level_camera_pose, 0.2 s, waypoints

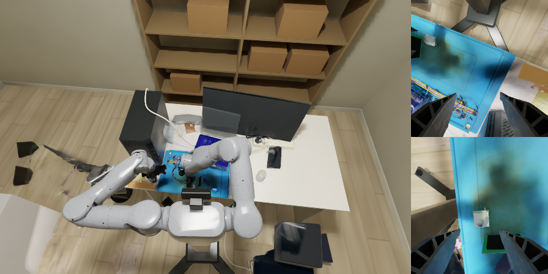R -92 1257 443, -3 99 -10, 18 10 98, 48. L -273 1175 469, 22 97 11, -94 24 -25, 54. Camera 1329, -1 85 52, 100 1 0
R477814361497599490518510598048 L432794367522597511406524475054

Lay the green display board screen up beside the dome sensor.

R478814361495600494534507594051 L432791368534594508412534467055
